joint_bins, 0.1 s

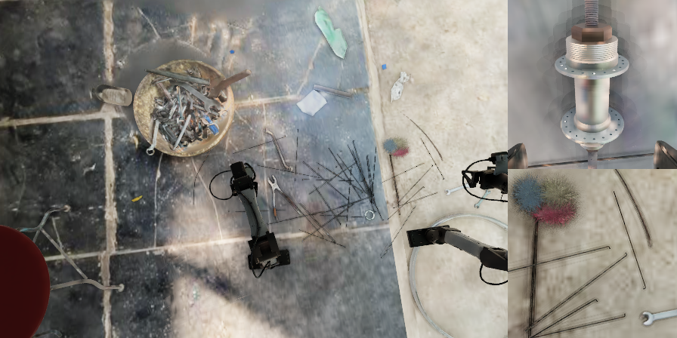R joints -13 77 99 -83 -6 -12, 278 -446 316, 50 -1 -87, 1 -100 2, 98. L joints 11 108 88 -71 0 22, 341 467 100, -2 -1 -100, -20 -98 1, 65. Camera 259 442 1343, 14 -2 -99, -14 -99 0

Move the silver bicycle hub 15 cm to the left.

128 128 128 128 128 128 255 128 129 121 136 128 128 167
